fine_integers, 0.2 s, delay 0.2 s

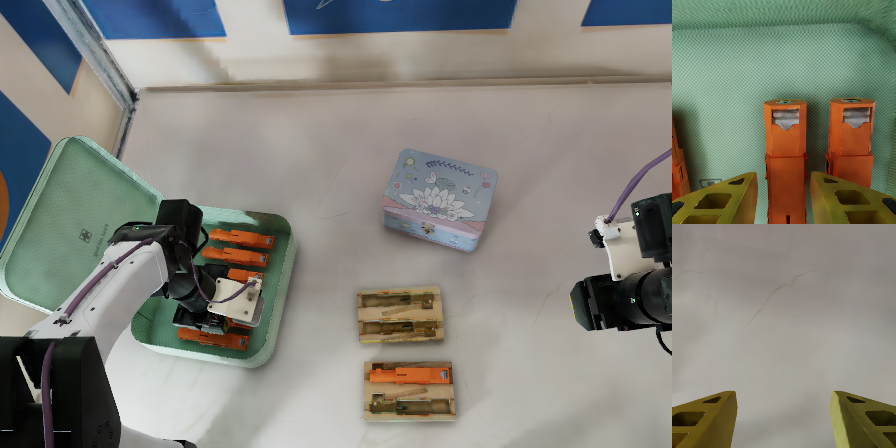R 247 -270 168, 27 6 -96, 19 -98 -1, 45. L 257 281 41, -4 -19 -98, -99 14 1, 25. Camera 11 7 856, 45 11 -89, 5 -99 -10
24674,-27012,16819,-30595,-2979,-4352,4504,25660,28096,4123,19512,-22520,1772,2543

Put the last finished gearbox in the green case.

24674,-27012,16811,-30595,-2979,-4359,4500,25143,28054,7063,19487,-22420,1642,2499
